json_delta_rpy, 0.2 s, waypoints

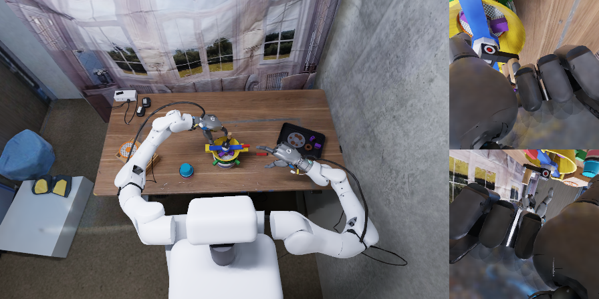R 379 -215 248, 34 61 -71, -66 -39 -65, 92, tips -66 -117 229, -63 -232 227, -17 -148 130, 6 -146 128, 25 -145 122. L 516 10 206, 0 0 -100, 67 -74 -1, 72, tips -88 126 220, -90 211 218, -37 148 124, -17 150 123, 3 155 118. Camera -130 -5 1335, 46 -2 -89, -5 -100 -1

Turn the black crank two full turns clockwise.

{"right": {"position": {"x": 0.6, "y": -0.4, "z": -0.5}, "rotation": {"roll": 0.2, "pitch": -0.1, "yaw": 0.1}, "grip": 0.99, "thumb": {"thumb_x": 0.3, "thumb_y": -0.8, "thumb_z": 0.2}, "index": {"index_x": 0.0, "index_y": 0.1, "index_z": 0.1}, "middle": {"middle_x": 0.0, "middle_y": -0.1, "middle_z": -0.1}, "ring": {"ring_x": 0.1, "ring_y": 0.1, "ring_z": 0.2}}, "left": {"position": {"x": -37.6, "y": -43.3, "z": 0.6}, "rotation": {"roll": 0.6, "pitch": -0.6, "yaw": -0.6}, "grip": 0.80, "thumb": {"thumb_x": 0.2, "thumb_y": 0.6, "thumb_z": 0.1}, "index": {"index_x": 0.3, "index_y": -0.8, "index_z": 0.2}, "middle": {"middle_x": 0.0, "middle_y": -0.1, "middle_z": 0.1}, "ring": {"ring_x": 0.0, "ring_y": -0.1, "ring_z": 0.1}}}
